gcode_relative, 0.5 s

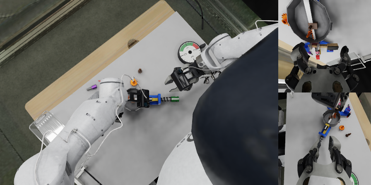R 271 -133 118, 14 81 -57, 98 -17 0, 27. L 344 66 70, -1 -1 -100, -79 61 0, 108. Camera 189 84 1082, 14 -12 -98, -63 -78 0

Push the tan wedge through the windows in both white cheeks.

T1 G91 G1 X0.0 Y0.0 Z0.0 A0.0 B0.0 C0.0 S26.4
T2 G91 G1 X0.8 Y0.2 Z1.2 A0.1 B0.0 C-0.3 S89.8
